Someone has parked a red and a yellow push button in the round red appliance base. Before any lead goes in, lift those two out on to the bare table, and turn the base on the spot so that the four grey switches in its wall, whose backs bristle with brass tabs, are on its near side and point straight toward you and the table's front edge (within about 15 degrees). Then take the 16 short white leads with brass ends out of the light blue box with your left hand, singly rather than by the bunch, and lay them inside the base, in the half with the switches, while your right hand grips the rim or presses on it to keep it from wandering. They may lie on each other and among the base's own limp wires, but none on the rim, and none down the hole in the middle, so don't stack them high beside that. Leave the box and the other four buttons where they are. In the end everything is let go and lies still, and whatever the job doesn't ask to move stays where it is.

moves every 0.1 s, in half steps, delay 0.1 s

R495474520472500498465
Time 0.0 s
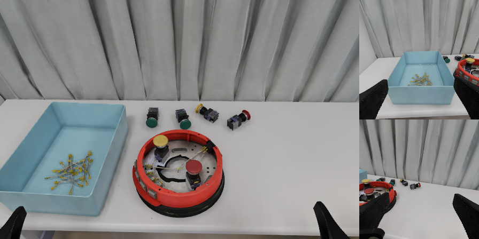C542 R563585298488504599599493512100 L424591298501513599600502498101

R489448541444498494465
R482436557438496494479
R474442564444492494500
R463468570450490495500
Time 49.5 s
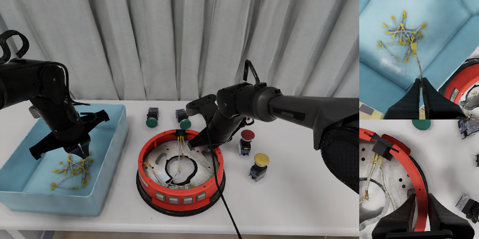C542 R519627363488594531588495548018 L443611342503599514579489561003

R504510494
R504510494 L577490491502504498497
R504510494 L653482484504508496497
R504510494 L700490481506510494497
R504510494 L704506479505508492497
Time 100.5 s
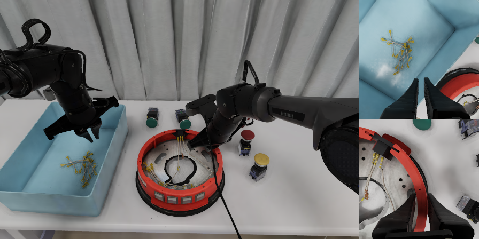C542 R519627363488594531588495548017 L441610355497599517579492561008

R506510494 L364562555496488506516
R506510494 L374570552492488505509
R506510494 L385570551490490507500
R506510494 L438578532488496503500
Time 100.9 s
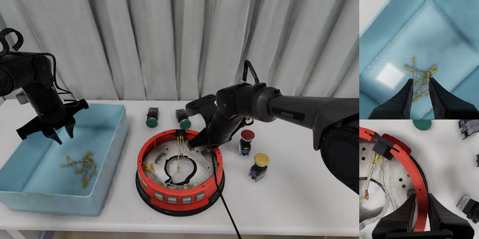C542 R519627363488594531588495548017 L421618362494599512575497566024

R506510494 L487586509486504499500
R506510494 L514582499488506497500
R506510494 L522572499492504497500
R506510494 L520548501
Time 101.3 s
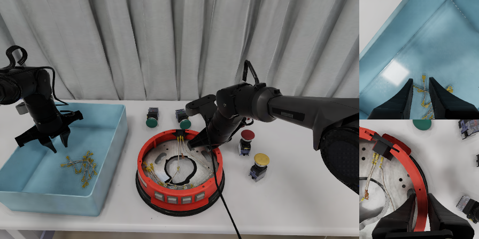C542 R519627363488594531588495548017 L415631364492600504575503566024

R506510494 L516528501
R506508494 L512516501
R506510494 L510512501
R506510494 L510512501
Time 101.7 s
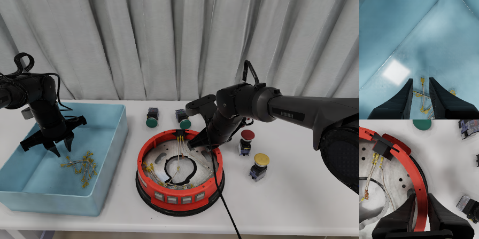C542 R519627363488594531588495548017 L416633364492600504575503566024

R506510494 L510512501
R506510494 L508510499
R506510494 L506508498
R506510494 L504504498
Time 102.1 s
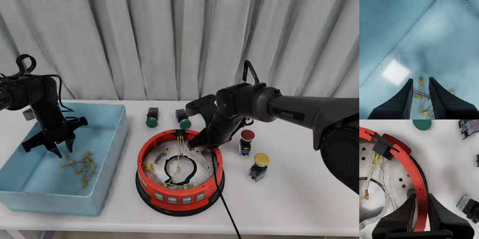C542 R519627363488594531588495548017 L417635364493600504575503566024

R506510494
R506510494
R506510494
R506510494
R506510494 L500504496
R506510494 L499508492500498500500
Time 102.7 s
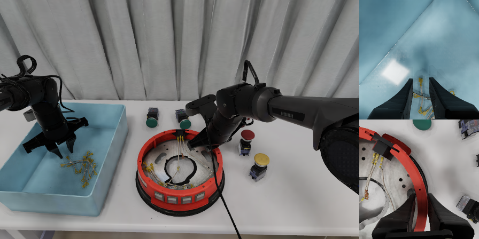C542 R519627363488594531588495548017 L417635363493600504575503566024

R506510494 L498514496
R506508494 L498516502
R506510494 L500518504
R506510494 L500522502
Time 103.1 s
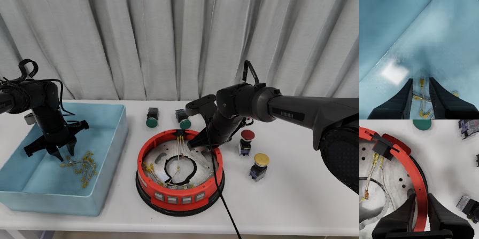C542 R519627363488594531588495548017 L417637363493600504574502567024

R506510494 L498520500
R506508496 L498516500
R506510494 L500516500
R506510494 L498514500
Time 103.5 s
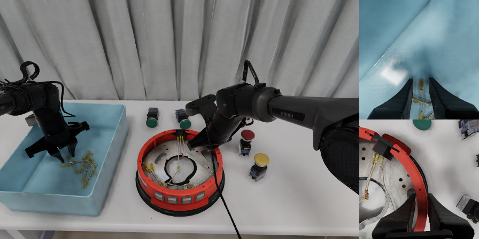C542 R519627363488594531588495548017 L417638363493600504574502567024

R506510494 L498514498
R506510494 L498512498
R506510494 L498512498498500500476
R506510494 L498512498498500500476
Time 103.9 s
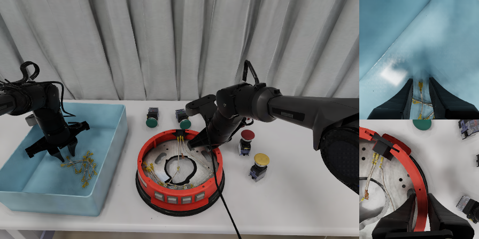C542 R519627363488594531588495548017 L418639364494600506574501567011

R506508494 L496512494496500502490
R506510494 L495512492494500502494
R506510494 L497510492494500502494
R506510494 L497510492496500502494
R506510494 L494464496500500502494
R506510494 L494416498504500500494
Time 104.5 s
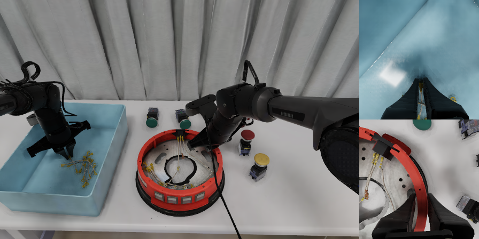C542 R519627363488594531588495548017 L418639364494600506575501567006

R506510494 L496384498510502499494
R506510494 L497354508522504497494
R506508494 L547358479523508491494
R506510494 L598374442517510489494
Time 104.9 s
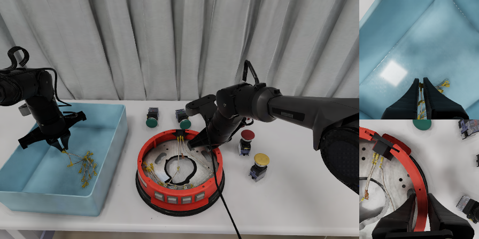C542 R519627363488594531588495548017 L418626363494599509575498566006

R506510494 L632414416507510488494
R506510494 L642446411505510488494
R506510494 L609464433505506490494
R506510494 L577470457508504493494
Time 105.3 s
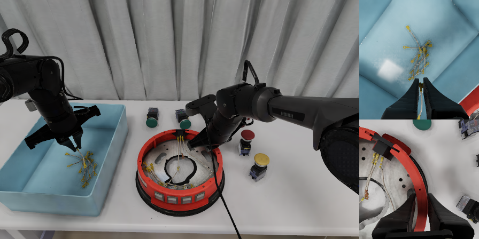C542 R519627363488594531588495548017 L440614347500599511579493561006

R506510494 L535476490508500495494
R506510494 L505484508506498496494
R506510494 L497488514
R506510494 L497486512506500498494
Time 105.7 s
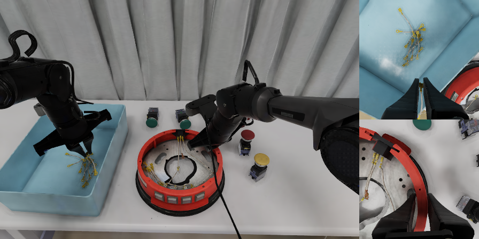C542 R519627363488594531588495548017 L443612345501599512579492561006

R506508496 L499486512
R506510494 L501488512
R506510494 L501486512
R506510494 L501486512
R506510494 L501488512
R506510494 L501488510
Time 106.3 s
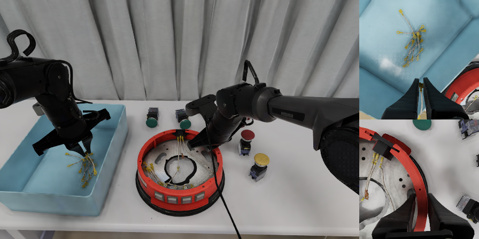C542 R519627363488594531588495548017 L443612346502599513579491561006

R506510494 L502492506
R506510494 L502494502
R506508494 L500496502
R506510494
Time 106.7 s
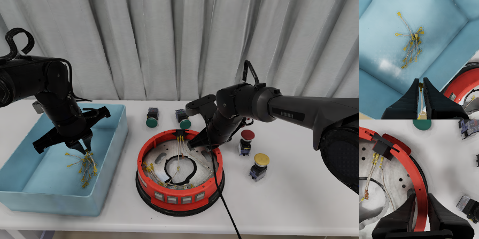C542 R519627363488594531588495548017 L443611346502599514579490560006

R506510494
R506510494
R506510494
R506510494 L564492504504514500495
R506510494 L626484510510530501495
R506510494 L670492511512540503495
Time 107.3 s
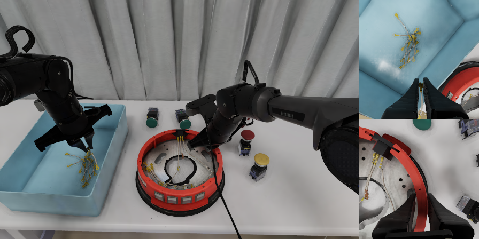C542 R519627363488594531588495548017 L450608348504598518582486555006

R506510494 L678512509510542507495
R506510494 L658528508507538508494
R506510494 L642536509509534509495
R506510494 L572544497495518512495
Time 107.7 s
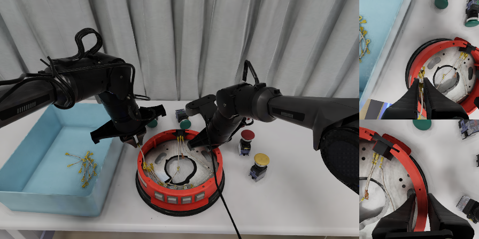C542 R519627363488594531588495548017 L477610350508597522592485535006

R506510494 L511550487483504517495
R506510494 L469566482479496519495
R506508494 L453580481477496519495
R506510494 L467576488487498513495
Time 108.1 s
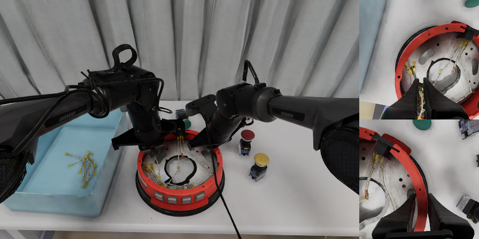C542 R519627363488594531588495548017 L482618348503599515595492531006

R506510494 L478570493495500508495
R506508494 L488548495
R506510494 L490538495
R506510494 L492524497498500506495
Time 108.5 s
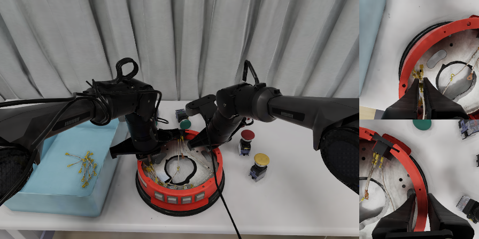C542 R519627363488594531588495548017 L480624348502599513594494532006

R506510494 L492514499495500508495
R506510494 L492506499495500508495
R506510494 L492502497498500506495
R506508494 L490502495498500506514
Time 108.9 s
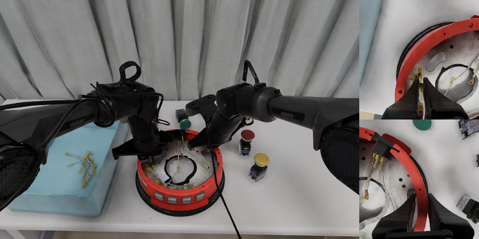C542 R519627363488594531588495548017 L481626349502599512594494532006

R506510494 L488504495498500506506
R506510494 L488504493498500506500
R506510494 L488504493498500506500
R506510494 L490504495
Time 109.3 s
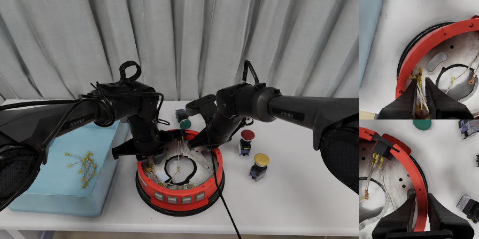C542 R519627363488594531588495548017 L480626349501599512595495532012

R506510494 L492504495
R506510494 L496504496
R506510494 L508440503517500491500
R506510494 L517376509535500480500
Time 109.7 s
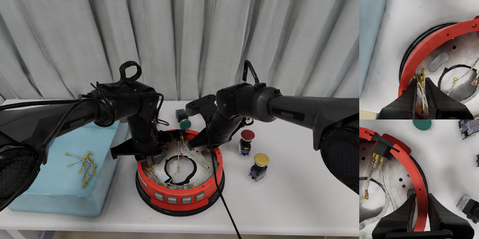C542 R519627363488594531588495548017 L479626348500599512595496532012

R506510494 L438382528521468483500
R506510494 L359420547503440488500
R506510494 L321468549491426491500
R506510494 L327486545495426490500
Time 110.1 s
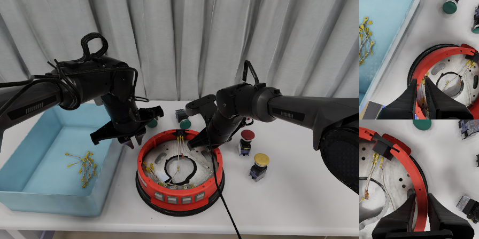C542 R519627363488594531588495548017 L461612353500598518583490555012

R506510494 L355496543499432490500
R506510494 L371510538499434492500
R506510494 L375534538496434494508
R506510494 L375552540494432496508
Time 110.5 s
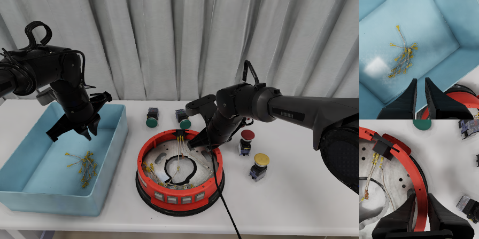C542 R519627363488594531588495548017 L437612359496599516556489582015

R506510494 L389562537496440498505
R506508494 L406564534498446498500
R506510494 L452570525494480500500
R506510494 L493576520488508499500
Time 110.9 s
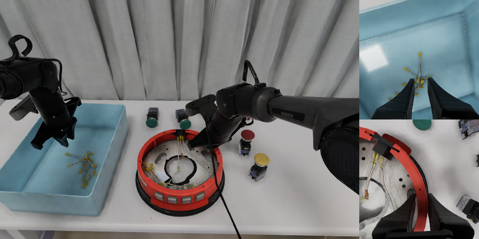C542 R519627363488594531588495548017 L421624363493599509527493596019

R506510494 L513568511492518499500
R506510494 L518556507498514500500
R506508494 L516530507504506498500
R506508494 L512516505
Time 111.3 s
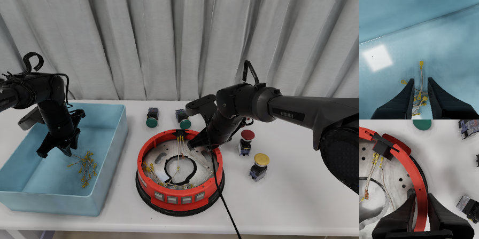C542 R519627363488594531588495548017 L421633364493600505534497594020

R506510494 L508506501
R506510494 L506504500
R506510494 L506502500
R506510494 L506500502
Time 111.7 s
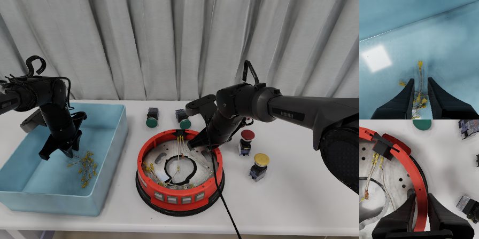C542 R519627363488594531588495548017 L422635364493600506535497594020

R506510494 L506500500
R506510494 L504500500
R506510494
R506508494
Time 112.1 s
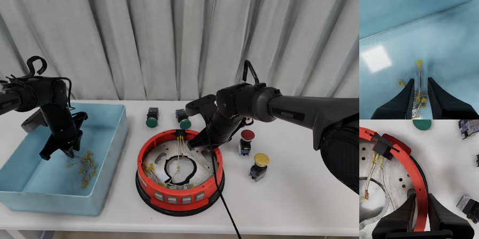C542 R519627363488594531588495548017 L422635364493600507536496593020

R506510494
R506510494
R506510494 L494504498500496500500
R506510494 L488510497500494500500
R506510494 L490516497500494500500
R506510494 L496520502
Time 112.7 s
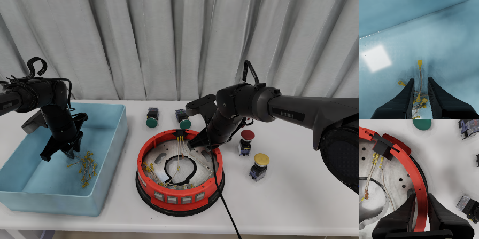C542 R519627363488594531588495548017 L422636364493600507535496594020

R506510494 L498524502
R506510494 L498528502
R506510494 L496526500
R506510494 L496520500
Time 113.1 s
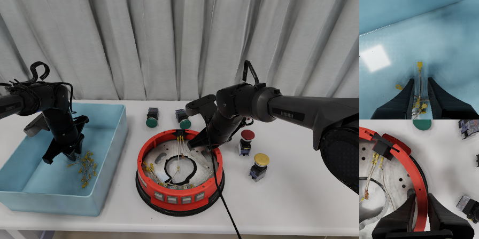C542 R519627363488594531588495548017 L423638364494600507534496594020

R506510494 L496516500
R506510494 L496514500
R506508494 L494514500
R506510494 L494512500
R506510494 L494512500498496500480
R506510494 L494512500498496500480
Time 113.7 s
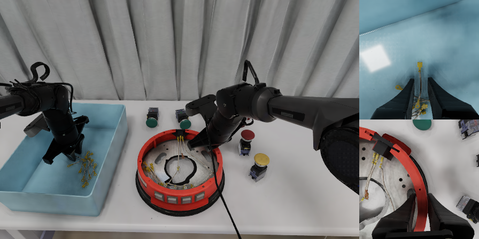C542 R519627363488594531588495548017 L423638364494600507534496594013

R506510494 L496512500498498500493
R506510494 L496512500
R506508494 L498512500
R506510494 L498510500
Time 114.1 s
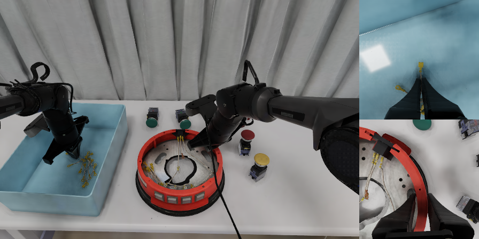C542 R519627363488594531588495548017 L423638364494600507534496594002

R506510494 L496440498502498500499
R506510494 L496370496506498500499
R506508494 L515322483518536499499
R506510494 L536292474532576498499
R506510494 L589366428518592499499
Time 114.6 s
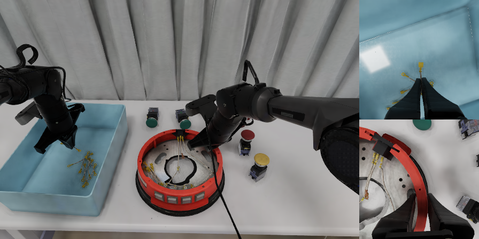C542 R519627363488594531588495548017 L424618363496599515547489588002

R506510494 L632452384496586502499
R506508494 L623494396492562501499
R506510494 L591494428498546500499
R506510494 L536486476504520498499
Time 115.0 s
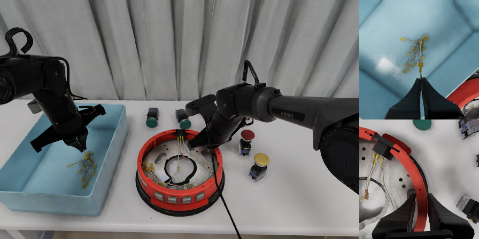C542 R519627363488594531588495548017 L441612347501599512576491564002

R506510494 L504488504504504498499
R506510494 L495492510
R506510494 L495492510
R506508494 L499492508
